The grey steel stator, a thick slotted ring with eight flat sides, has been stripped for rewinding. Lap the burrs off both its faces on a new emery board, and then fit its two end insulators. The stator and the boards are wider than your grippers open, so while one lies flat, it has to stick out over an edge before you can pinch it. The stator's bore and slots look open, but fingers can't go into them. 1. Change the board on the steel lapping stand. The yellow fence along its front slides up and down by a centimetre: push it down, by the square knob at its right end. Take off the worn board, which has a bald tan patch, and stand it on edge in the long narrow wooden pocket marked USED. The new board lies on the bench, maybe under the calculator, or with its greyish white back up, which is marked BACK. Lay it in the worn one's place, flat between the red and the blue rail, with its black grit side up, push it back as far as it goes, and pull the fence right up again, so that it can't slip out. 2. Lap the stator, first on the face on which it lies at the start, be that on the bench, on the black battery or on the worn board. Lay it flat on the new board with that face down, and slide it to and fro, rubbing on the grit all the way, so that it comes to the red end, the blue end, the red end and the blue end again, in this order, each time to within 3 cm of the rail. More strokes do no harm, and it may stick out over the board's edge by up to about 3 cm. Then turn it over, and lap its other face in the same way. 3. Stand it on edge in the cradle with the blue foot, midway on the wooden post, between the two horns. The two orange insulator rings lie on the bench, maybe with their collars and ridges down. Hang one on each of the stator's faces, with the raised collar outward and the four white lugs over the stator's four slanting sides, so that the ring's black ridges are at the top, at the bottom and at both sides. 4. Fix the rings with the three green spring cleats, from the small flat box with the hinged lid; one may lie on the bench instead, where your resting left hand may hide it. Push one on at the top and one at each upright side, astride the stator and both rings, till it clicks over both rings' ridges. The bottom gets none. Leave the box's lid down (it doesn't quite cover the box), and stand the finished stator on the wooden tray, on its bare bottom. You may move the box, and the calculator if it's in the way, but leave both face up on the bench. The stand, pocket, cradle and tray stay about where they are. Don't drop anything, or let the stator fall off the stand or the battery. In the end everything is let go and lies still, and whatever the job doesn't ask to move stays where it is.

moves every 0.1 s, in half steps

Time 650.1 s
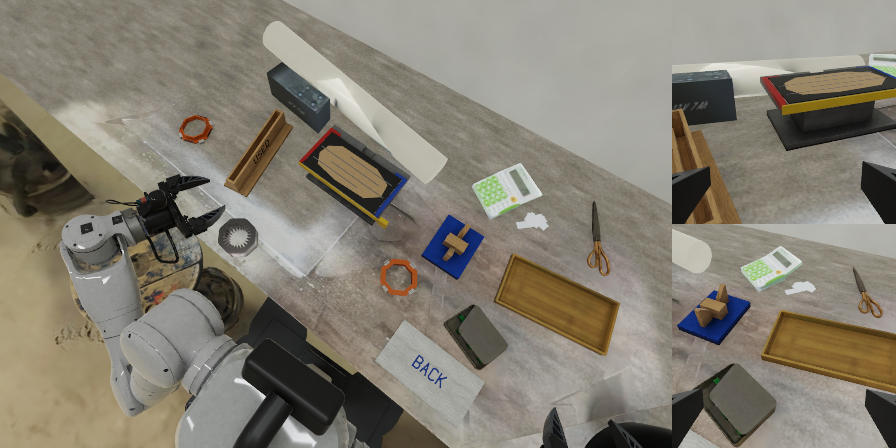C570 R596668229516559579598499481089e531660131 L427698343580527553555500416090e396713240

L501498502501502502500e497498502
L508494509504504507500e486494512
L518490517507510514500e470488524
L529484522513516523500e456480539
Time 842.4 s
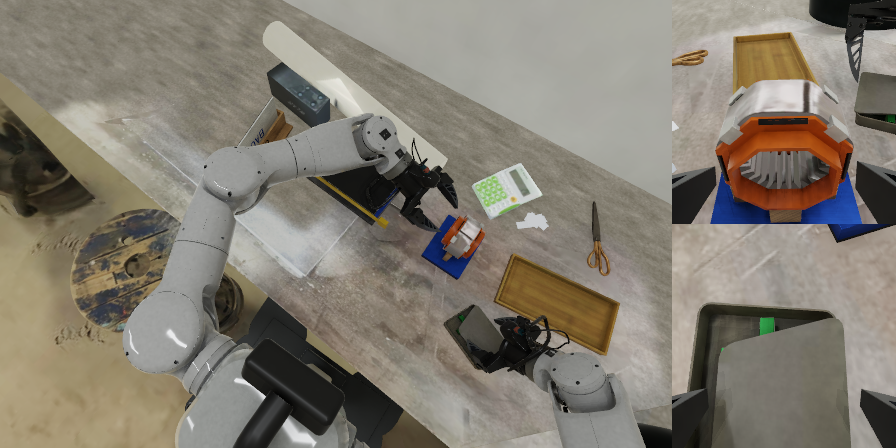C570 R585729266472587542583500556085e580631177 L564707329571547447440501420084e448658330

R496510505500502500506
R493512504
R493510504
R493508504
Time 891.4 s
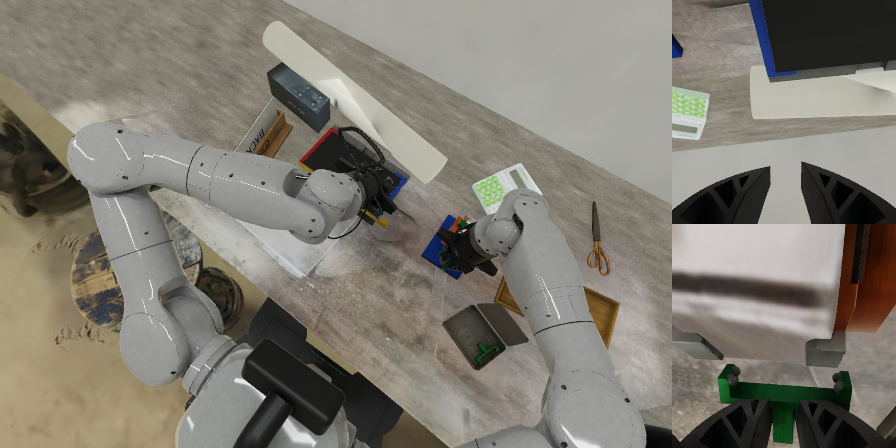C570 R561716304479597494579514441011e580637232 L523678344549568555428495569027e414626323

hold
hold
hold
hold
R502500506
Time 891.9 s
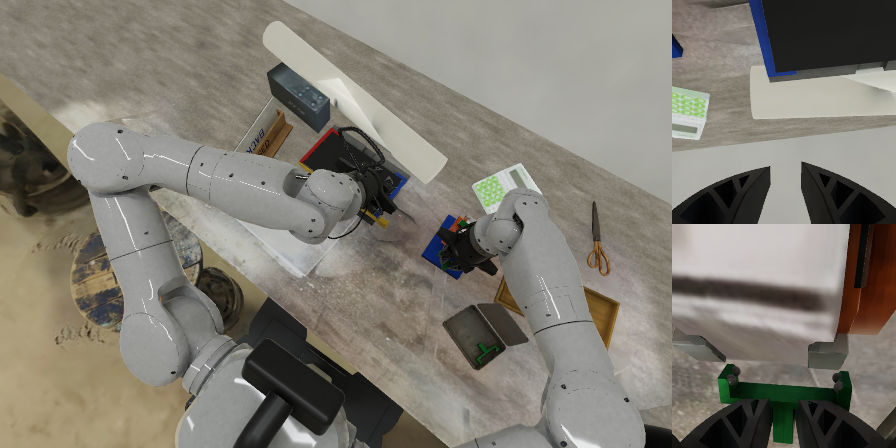C570 R561716304479597494579514441011e580637232 L523678344549568555428495569027e414626323

R504502509
R504502509
R506502508
R506500508499498498490e488486515
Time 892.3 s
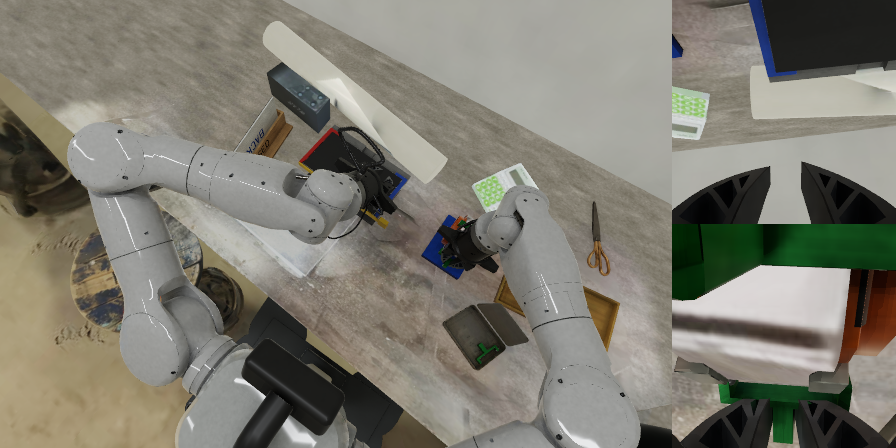C570 R562717306479598494580514441011e579637234 L523678344549568555428495569027e414626323

R504500509e487484516
R506500508
R507500507
R504500507
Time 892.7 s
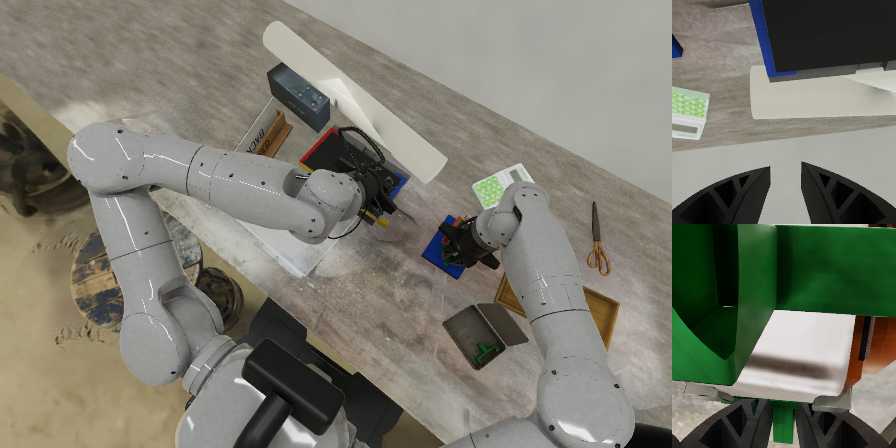C570 R563716307480598493580513441011e577636236 L523678344549568555428495569027e414626323

R504500507
R503500505
R503500505
R503502505
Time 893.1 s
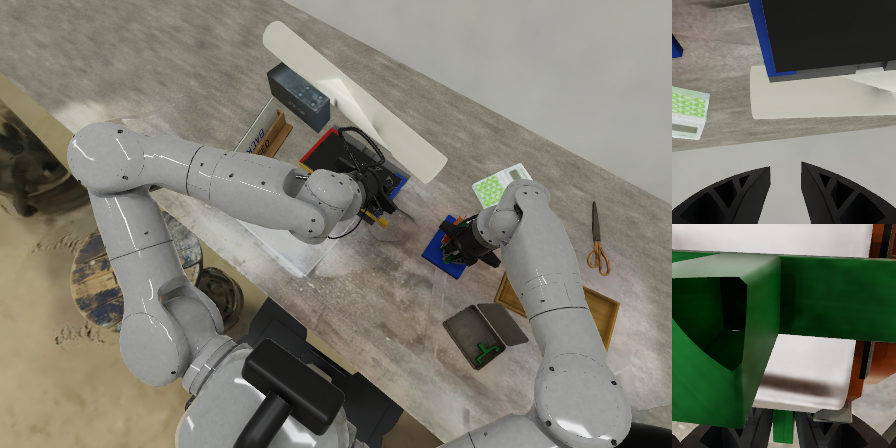C570 R563717308479598493580513442011e577636237 L523678344549568555428495569027e414626323

R504500507
R506500506e491490508
R507500507e491490508
R509498506
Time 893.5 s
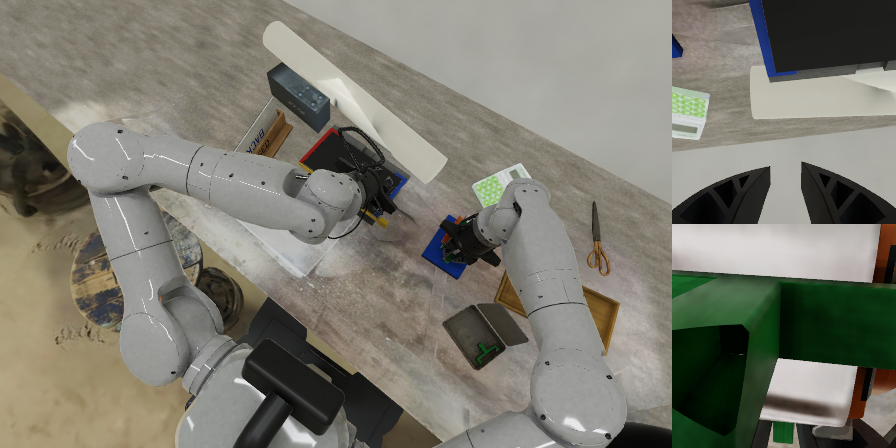C570 R564717309479598493580513442011e576635238 L523678344549568555428495569027e414626323

R508496509
R504498507
R503500505
hold
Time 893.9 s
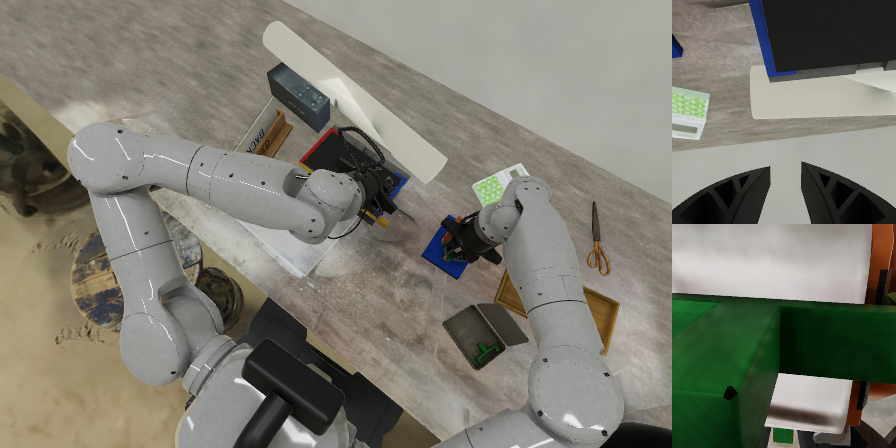C570 R565717310479598493580513442011e575635239 L523678344549568555428495569027e414626323

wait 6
R503498501500502500517
R503498501500502500517
R503498501500500500513
R500498500
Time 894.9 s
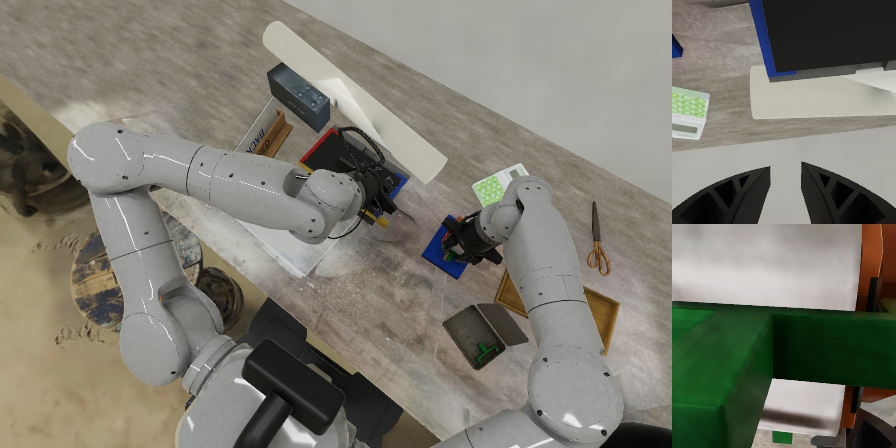C570 R565717310479598493580513441026e575634239 L523678344549568555428495569027e414626323

R495460489
R487422477
R495440484
R500482493
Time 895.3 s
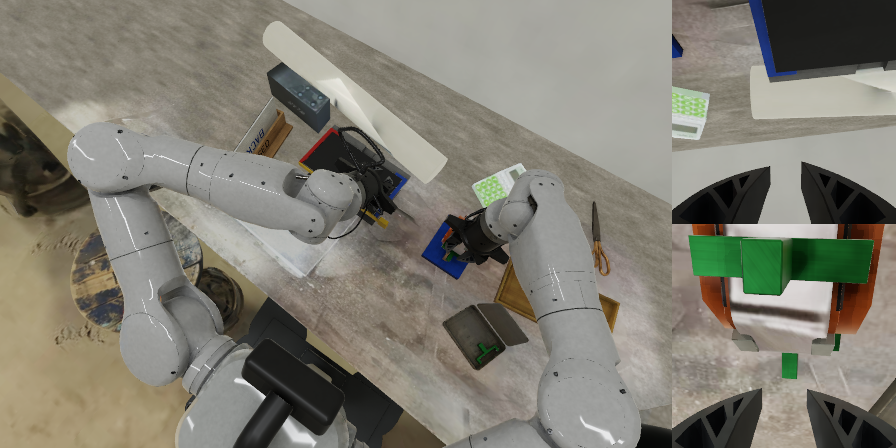C570 R564706308479598494580513442026e575629236 L523678344549568555428495569027e414626323

R501502497
hold
R495502496e499498498
R479508490497504502500e497492499
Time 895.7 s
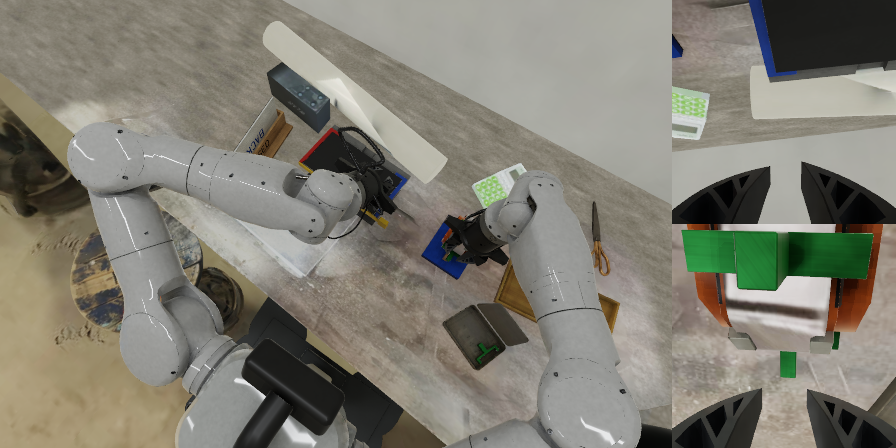C570 R563707307479598493580513441026e575629236 L523678344549568555428495569027e414626323

R461512480493510507500e493482500
R447516470489514512500e487474499
R440522460486520514500e483468499
R438528453482528517500e479462497
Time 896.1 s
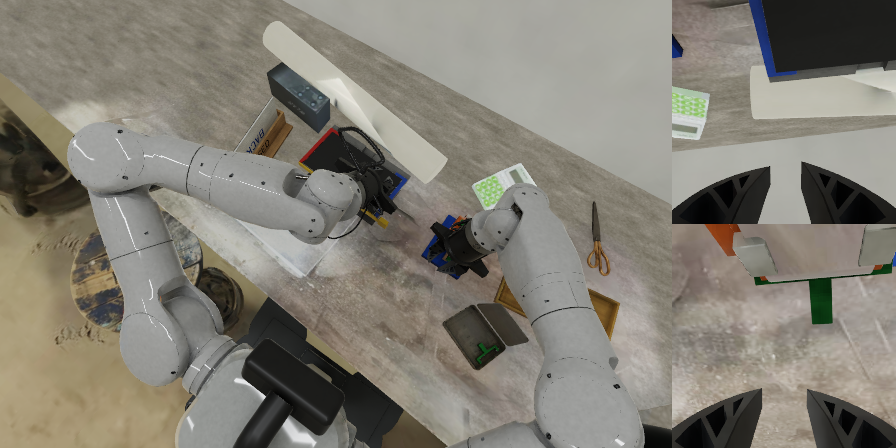C570 R551710301468594490569516429026e572623235 L523678344549568555428495569027e414626323

R445530445481536515500e477456494
R458532444481546510500e472452490
R475534444481558508500e470448487
R497536445481566503500e466448484
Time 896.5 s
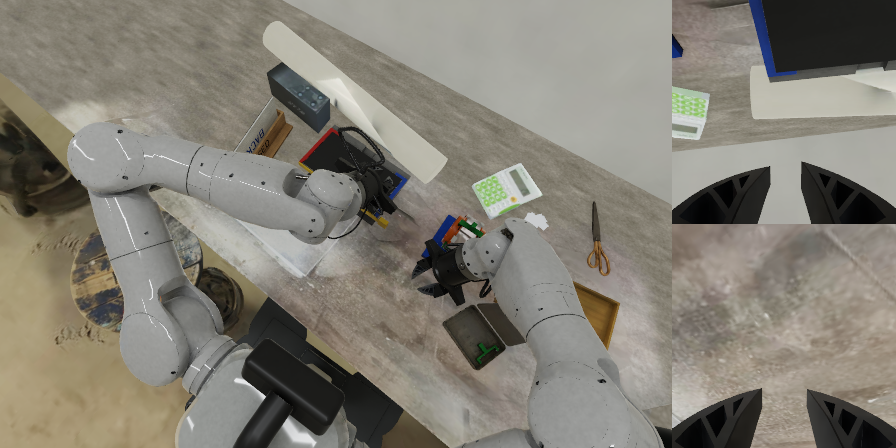C570 R543717292456589494536511407026e567613233 L523678344549568555428495569027e414626323

R523538444483574499500e463448481
R549536446487580492500e461448478
R576532440488584486500e461450473
R593524434491584482500e461452473
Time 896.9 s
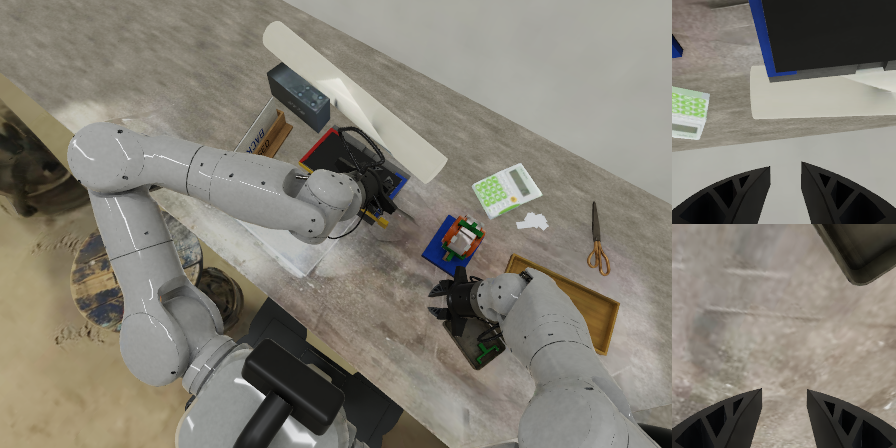C570 R554723283462592512478504403026e559604228 L523678344549568555428495569027e414626323

R605518426493582478500e460456472
R607508419493578476500e462460472
R601502414493572476500e465466473
R588496416496564479500e469472475
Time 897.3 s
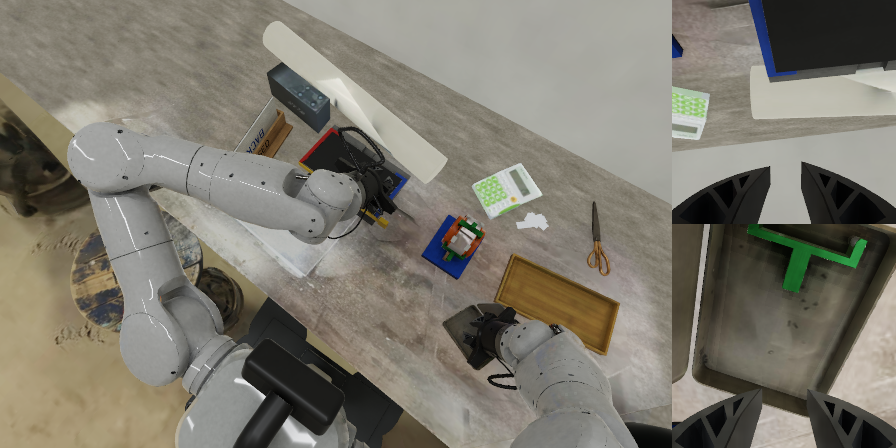C570 R576725268489597523431509428026e552596223 L523678344549568555428495569027e414626323

R571494422496552483500e475478480
R552494437496538486500e481486486
R530496461497522492500e487492492
R509498485499508498500e495496496
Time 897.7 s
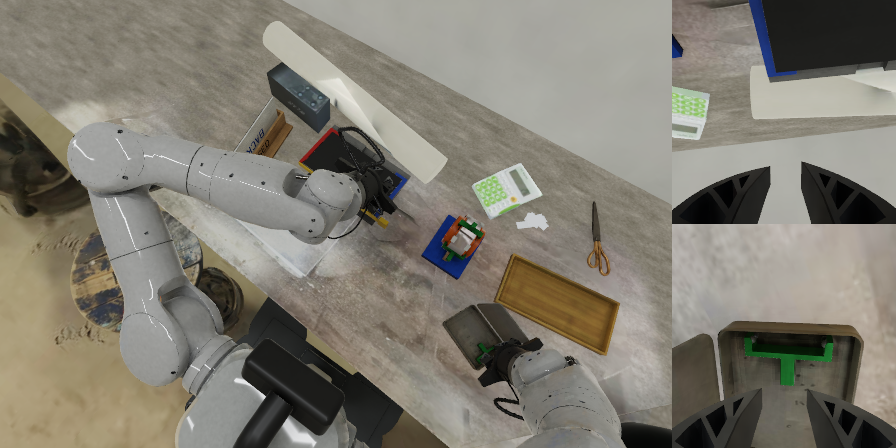C570 R585724258502598522417514446026e549593220 L523678344549568555428495569027e414626323

R502500496
hold
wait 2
R501526504e517514515
R500578514e552546542
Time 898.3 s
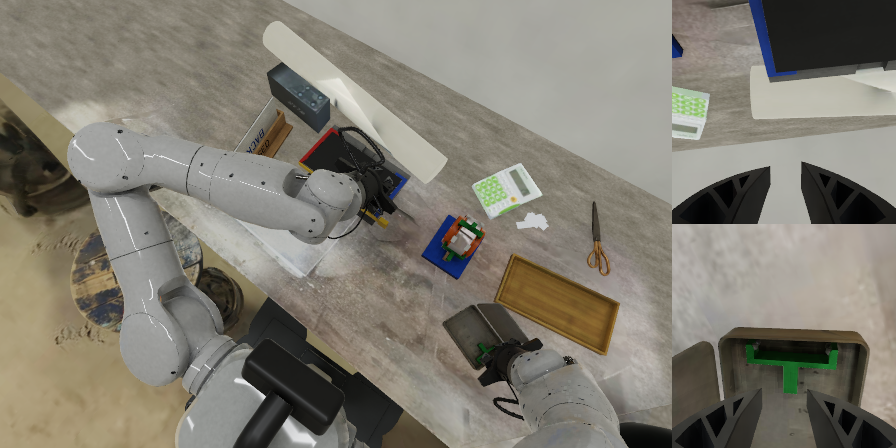C570 R586728258503597522417515446026e551595222 L523678344549568555428495569027e414626323

R494594513e560556547
R492554503e534534526
R498514501
hold
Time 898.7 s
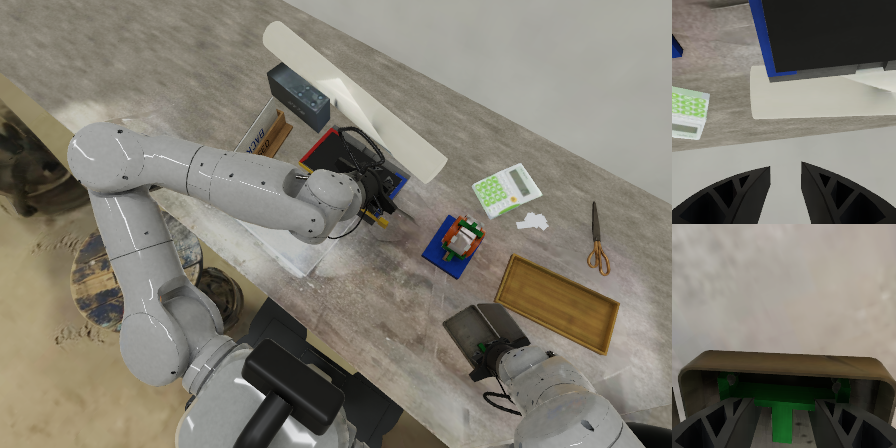C570 R585737259502598522417513446026e557601227 L523678344549568555428495569027e414626323

hold
hold
R499500503502502499475
R499500503502502499475
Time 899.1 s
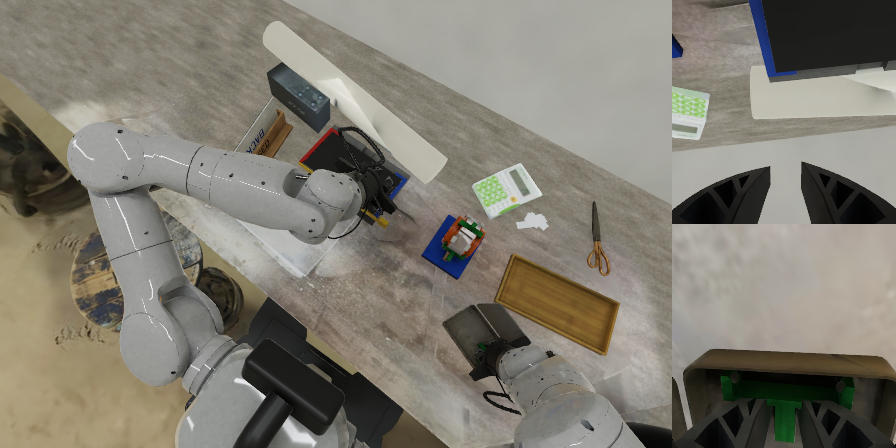C570 R586737259503597522417514447012e558601228 L523678344549568555428495569027e414626323

R497500499500500500487
R496500498498500501490
R496500498498500501490
R499500498500500500490
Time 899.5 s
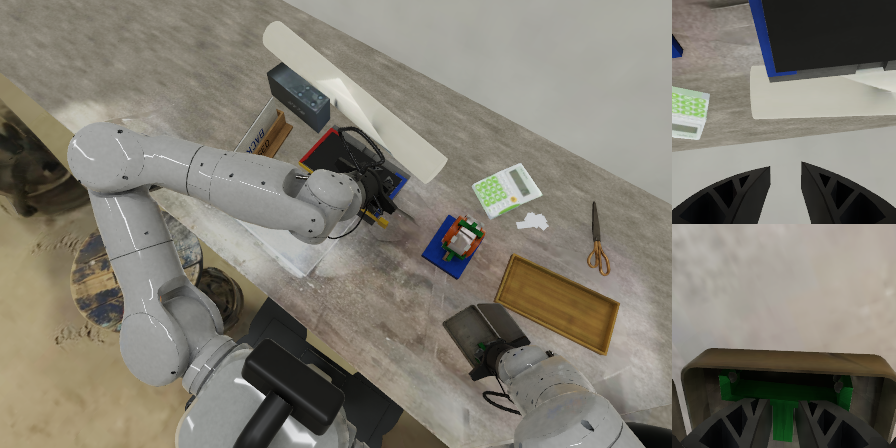C570 R585737259502598522416514447011e557601227 L523678344549568555428495569027e414626323

hold
hold
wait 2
R497474499
R496446501
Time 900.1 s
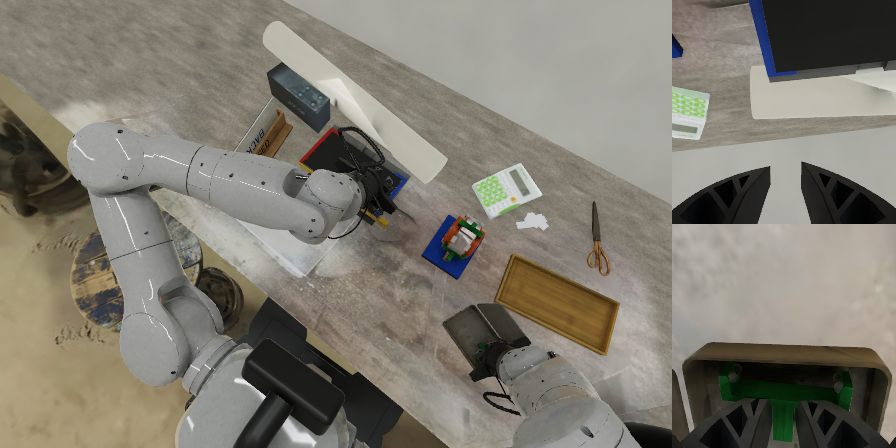C570 R585734259502598522416514447011e555599226 L523678344549568555428495569027e414626323

R501418504
R501404504
R503398505
R504398502
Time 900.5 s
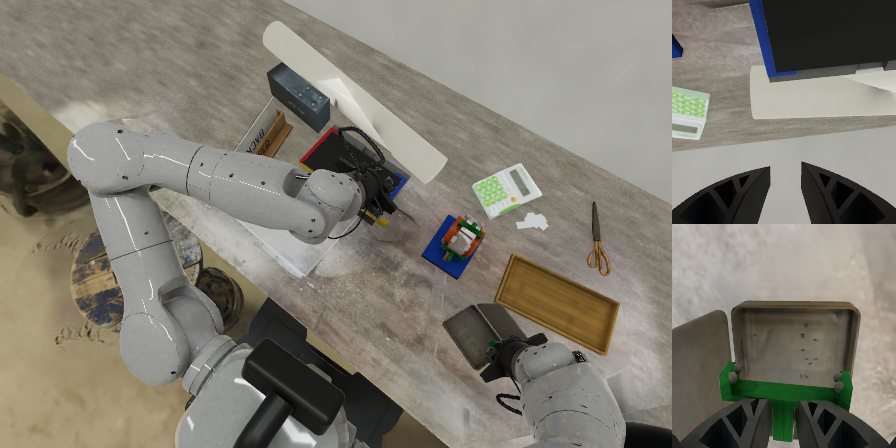C570 R584715259501598522416513447011e543590217 L523678344549568555428495569027e414626323

R506398501
R508396504
R508436504
R508478504
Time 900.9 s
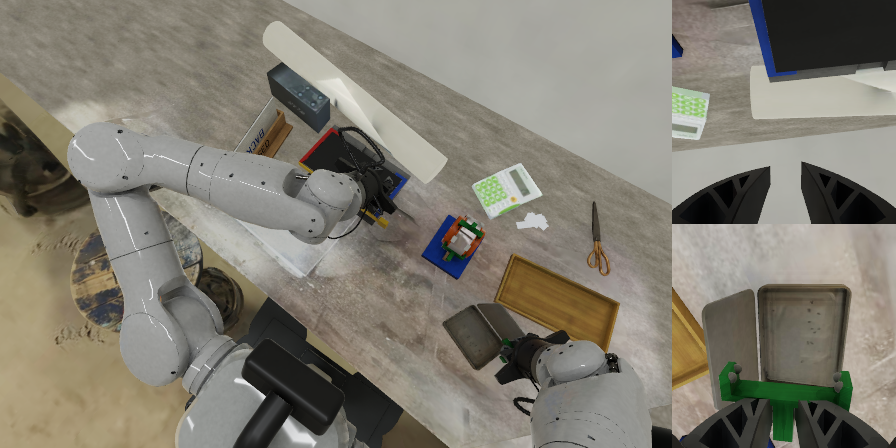C570 R585700260502597522417514447011e534586210 L523678344549568555428495569027e414626323

hold
hold
R504498507e502500503
R516496528504502495490e507502510
R530492557509504489490e512506518
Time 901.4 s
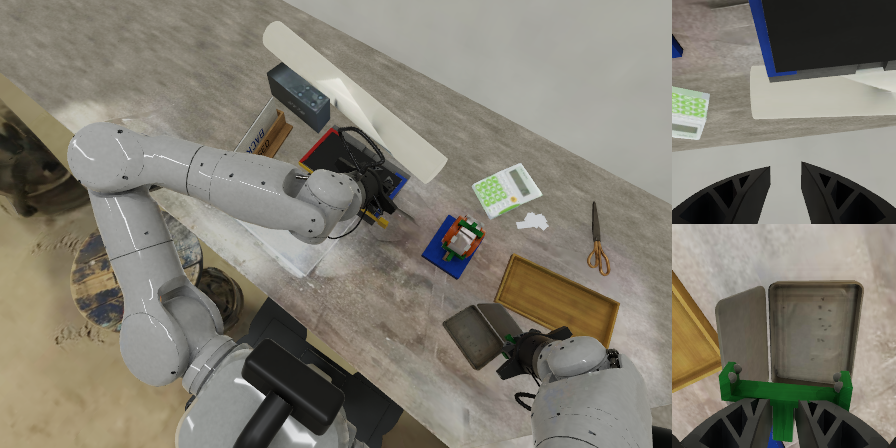C570 R586699262504597523416516448011e534586211 L523678344549568555428495569027e414626323

R542490585513506484490e516508528
R549486611518508481490e521512536
R552480636522510478490e526518543
R546476654526512478490e529522548
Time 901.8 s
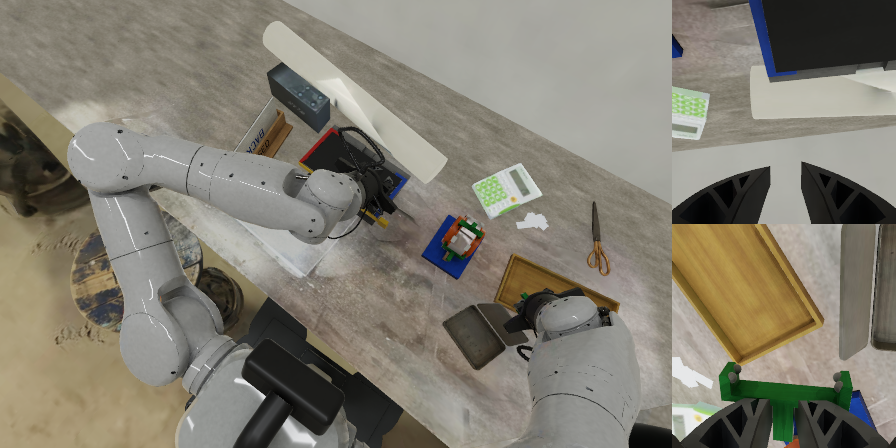C570 R598696287522591536416537459011e539589219 L523678344549568555428495569027e414626323

R539472668530514480490e532528553
R528470673531518482490e533534557
R519470674533522485490e535540561
R505472667533524492491e535546561
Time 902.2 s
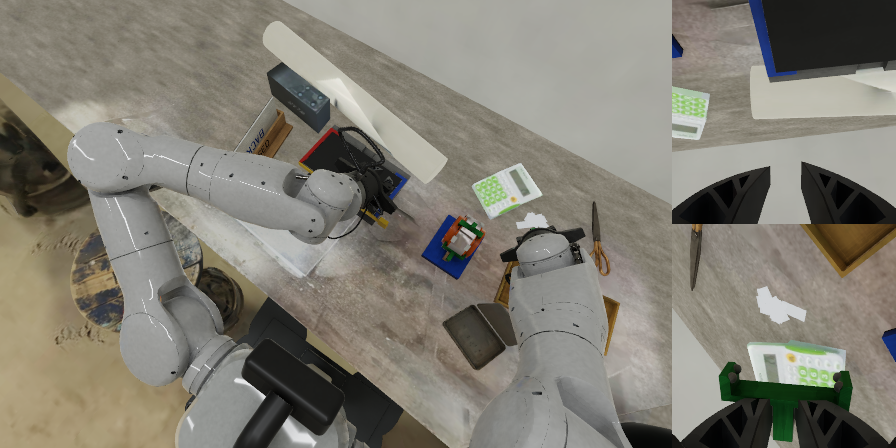C570 R604690321540577550418554483011e545596231 L523678344549568555428495569027e414626323

R495476652531530496491e535552561
R486482634528534503491e534556559
R476496612524536511491e532562556
R475508586519538514491e530566552
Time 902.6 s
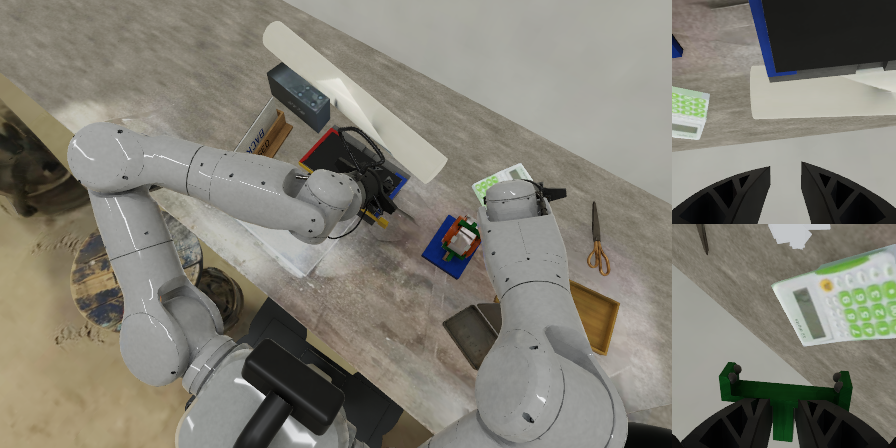C570 R603687345552569551416553516011e552608243 L523678344549568555428495569027e414626323

R473520561512540521491e528568549
R472532540505540526491e524570544
R471540522500538529491e522572541
R469552504495536532491e520572534
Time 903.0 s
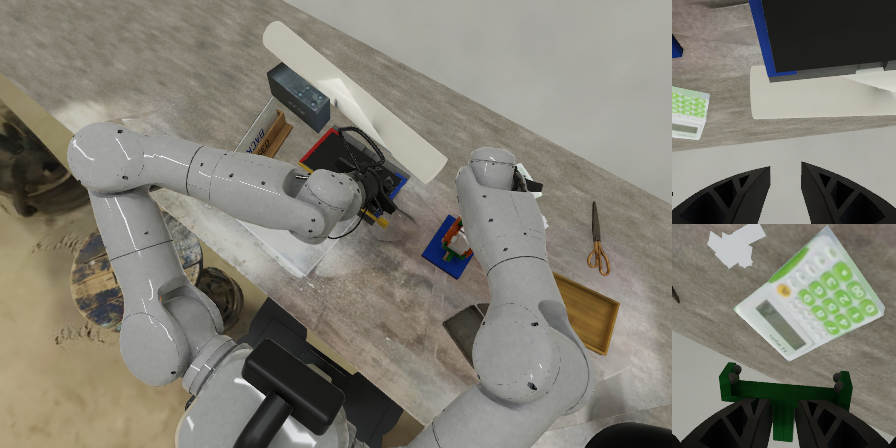C570 R597695351552577535417538541011e557622251 L523678344549568555428495569027e414626323

R471554493489532534491e517570529
R470556484487528535491e512568526
R474554479488524532491e510562519
R476554475485520532491e508558516
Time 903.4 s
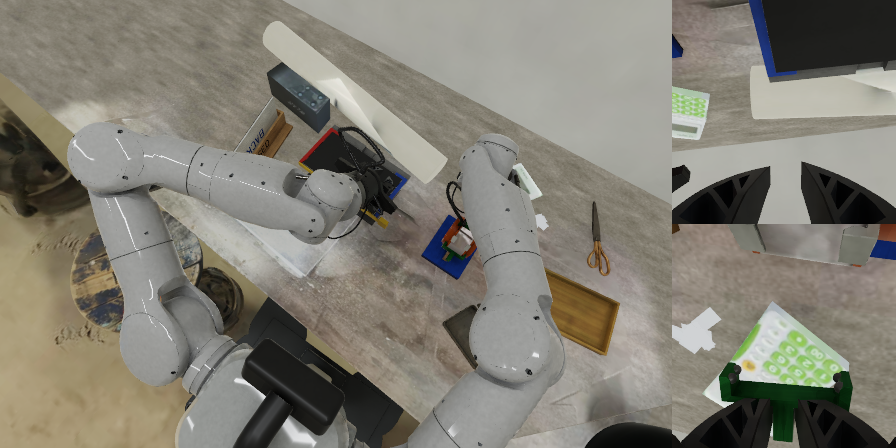C570 R591707346538591517419524553011e559634256 L523678344549568555428495569027e414626323

R482548473485516529491e506552513
R483540478489512524491e506542508
R485534481492508520491e505532504
R492524484494506516491e504524502
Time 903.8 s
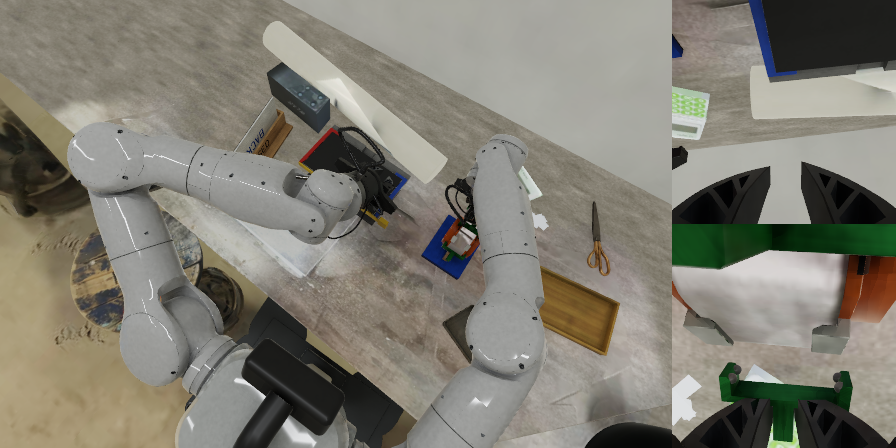C570 R588715341524597507420516557011e560643258 L523678344549568555428495569027e414626323

R499514491497504509491e504514499
R501504497e502506499
hold
hold
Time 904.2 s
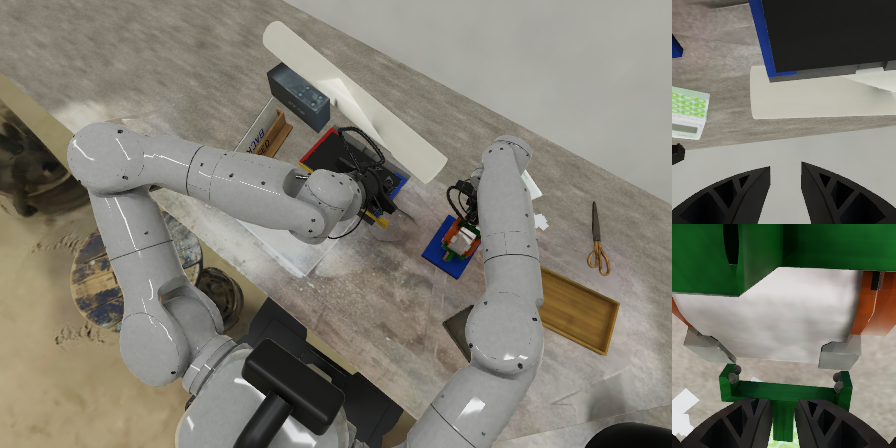C570 R588716341521598506420514558011e560644258 L523678344549568555428495569027e414626323

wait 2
R495500496
R493502493503498501491
R493500493
R494500492
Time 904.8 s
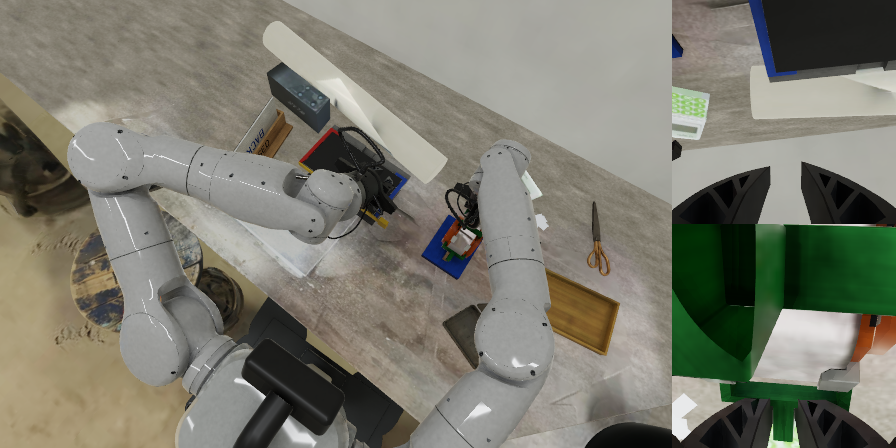C570 R587716339521598507419513558011e563643256 L523678344549568555428495569027e414626323

R494500494501498502491
R494500494
R496500493502498499491
R494500494
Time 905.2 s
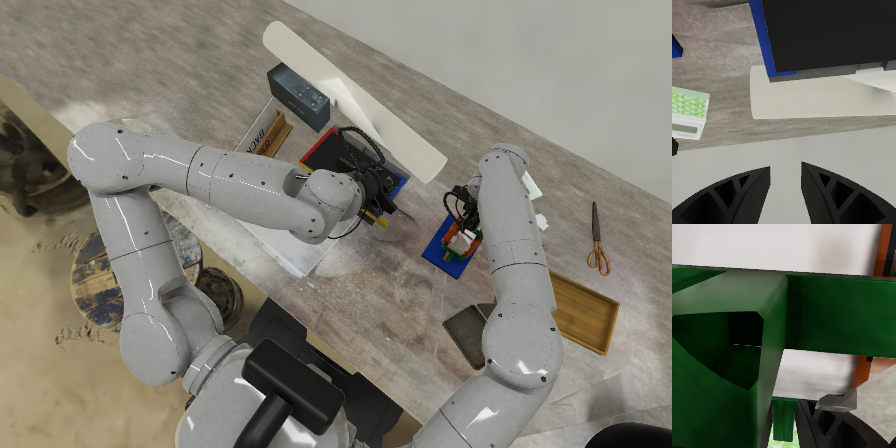C570 R586717338521598508419513557011e565642254 L523678344549568555428495569027e414626323

R494498494
R497498495
R498498497
R497500495
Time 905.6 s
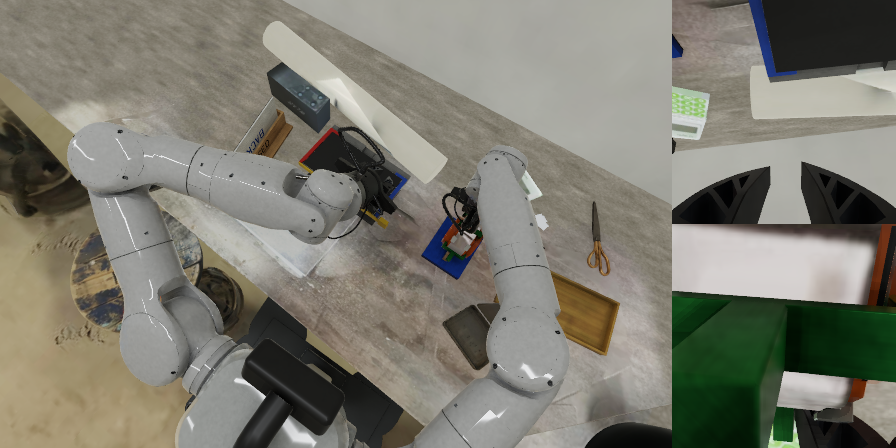C570 R585716337521597508419513557011e566641253 L523678344549568555428495569027e414626323

R495500496
R494500494
R494502494
R494502494
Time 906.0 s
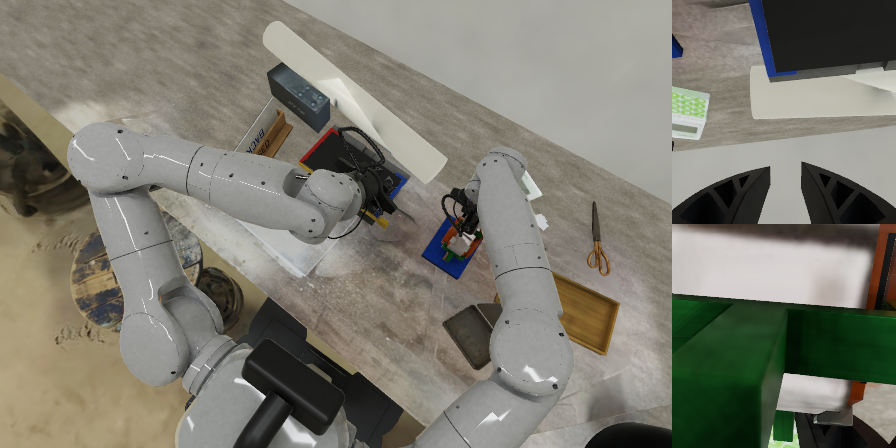C570 R585716336521597508419513557011e566640252 L523678344549568555428495569027e414626323

R493502493
R493502493
R497500495
R498502497e497488499
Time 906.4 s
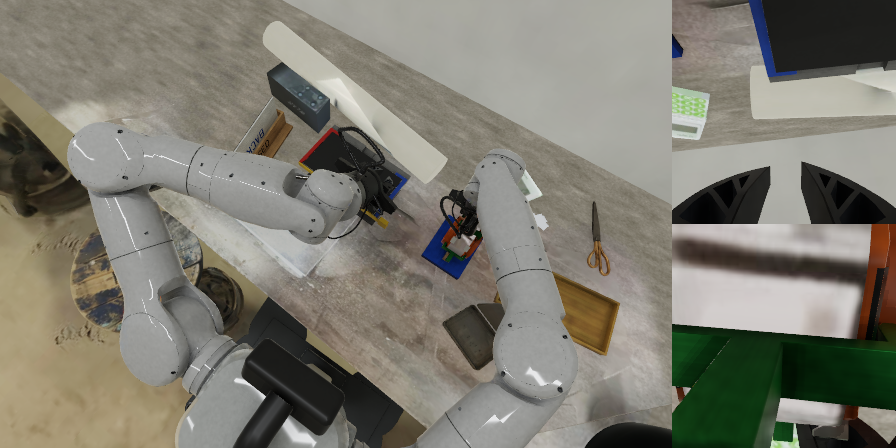C570 R584716336521597508419512557011e567640251 L523678344549568555428495569027e414626323

Re497490499
hold
hold
hold
hold
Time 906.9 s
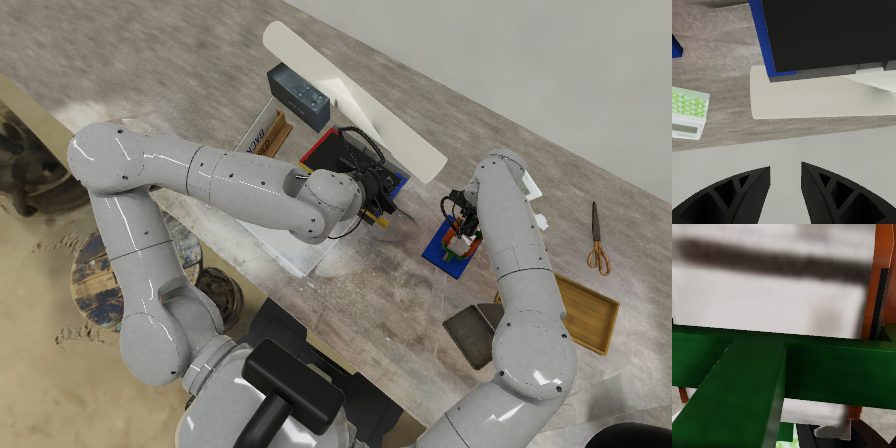C570 R584716335521597508419512557010e567639251 L523678344549568555428495569027e414626323

R497502499498498501540
R497500499498498501540
R501498502500500500540
R504498502502502499540
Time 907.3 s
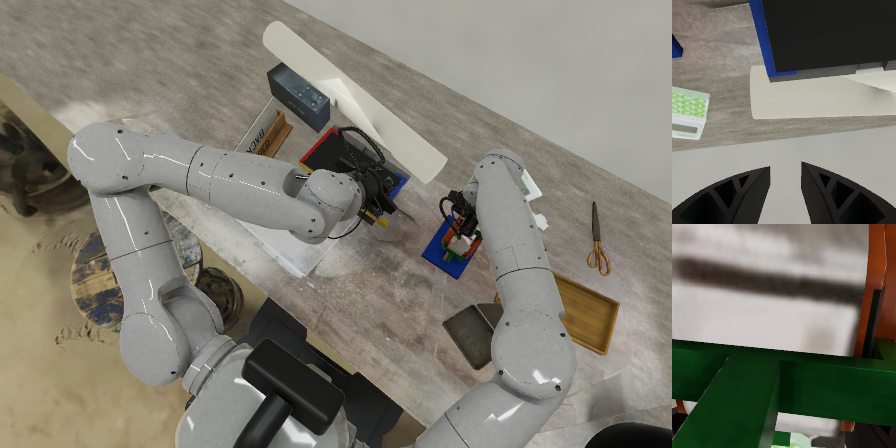C570 R583716335520598508418513556059e566638252 L523678344549568555428495569027e414626323

R508460512503502501538
R513420523501500502524
R513434523502500499509
R504476514
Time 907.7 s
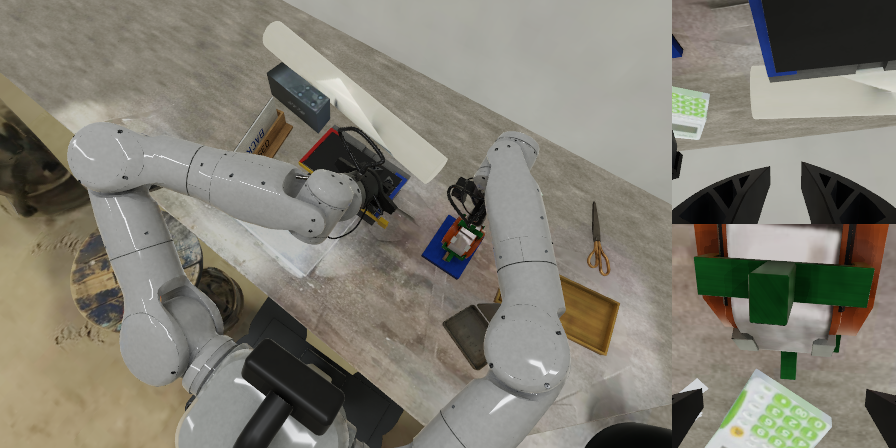C570 R585706338520598508418513556089e563636253 L523678344549568555428495569027e414626323

hold
hold
hold
hold
R501494497503502501500e506494491
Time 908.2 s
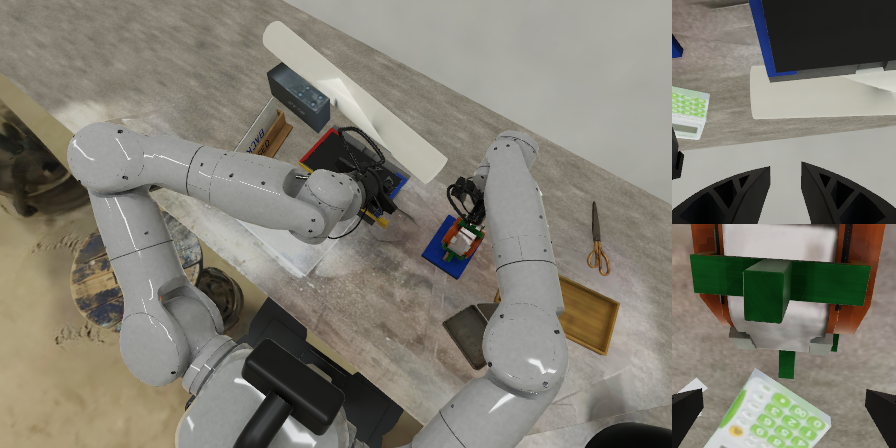C570 R585706338520598508418513556089e564635253 L523678344549568555428495569027e414626323

R495486489e516482480
R487472477505502504500e523468463
R480462463508502504500e531458446
R475456452509502506500e537452432
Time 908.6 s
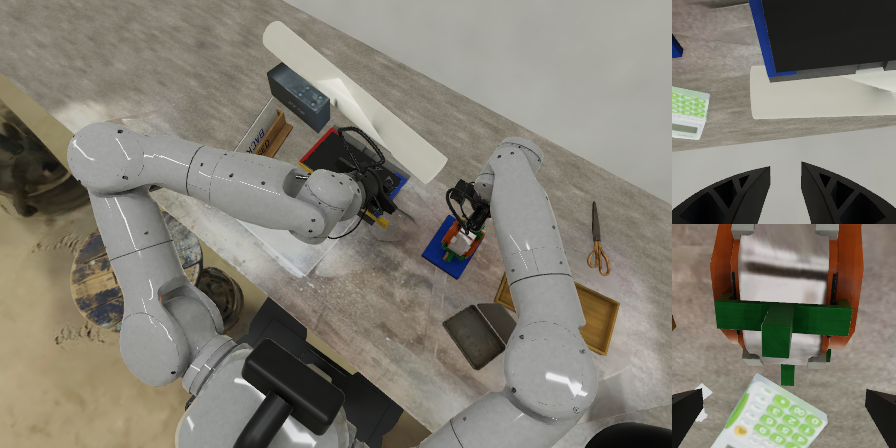C570 R581701333518598511419508558089e568630246 L523678344549568555428495569027e414626323

R465458444507502507500e534454427
R460462440507502507500e528458426
R460470440506500506500e524466431
R467476450506500506500e519476442
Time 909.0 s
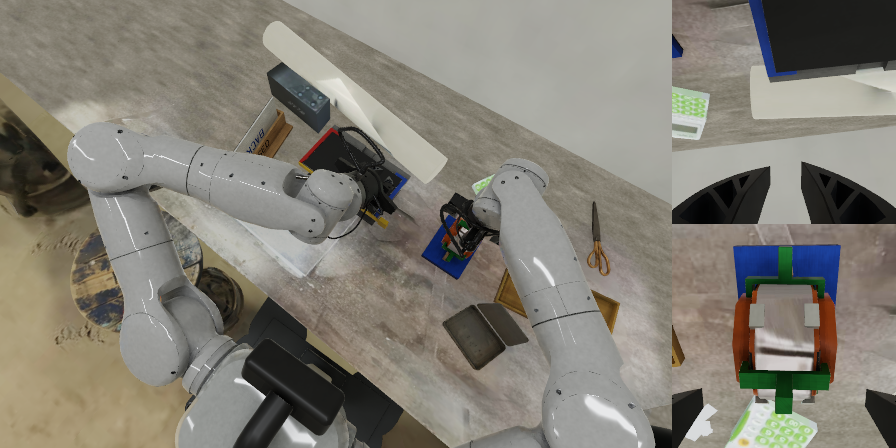C570 R574694321514598516419502559089e573622233 L523678344549568555428495569027e414626323

R479486468e512486463
R493494486e505494485
R498498497
R500498500
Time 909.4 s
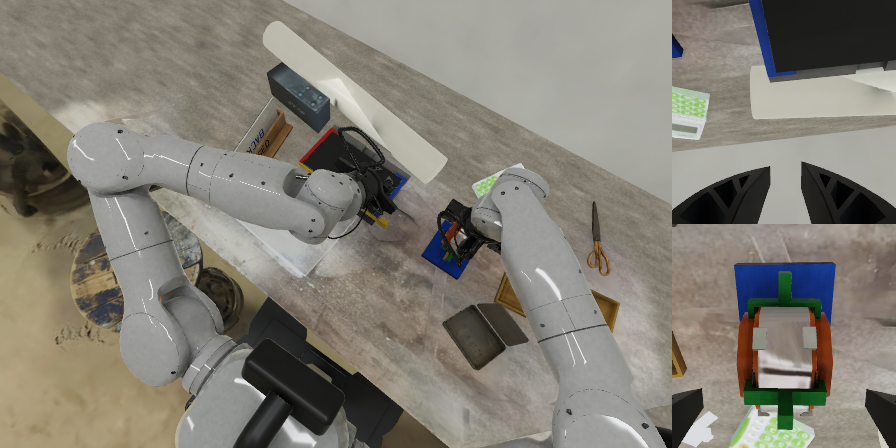C570 R572693319513598516419500559089e574622230 L523678344549568555428495569027e414626323

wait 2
R506534508e506516508
R515602519e512546526
R514624514e513556530
R504572502e507532517
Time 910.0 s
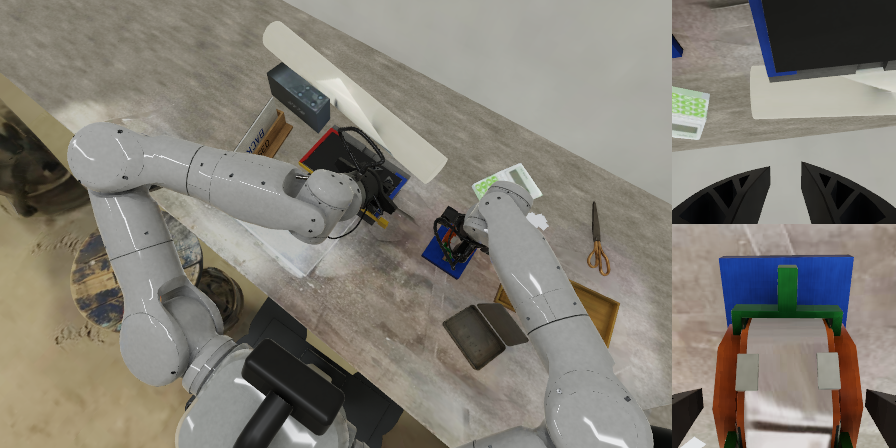C570 R574708321513598517419500559089e576628233 L523678344549568555428495569027e414626323

R498516501
hold
hold
hold
R501498502500500500460
